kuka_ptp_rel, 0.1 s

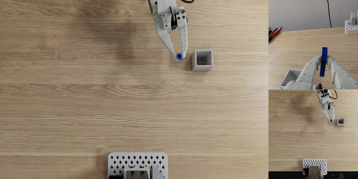R joints -17 9 54 -54 78, 280 93 87, 94 29 -16, 25 -94 -25, 8. Camera 463 3 648, -18 -2 -98, -4 100 -1

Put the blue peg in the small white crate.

PTP_REL {A1 -1.49, A2 2.25, A3 -1.40, A4 -1.94, A5 2.28}
GRIP(0.0)
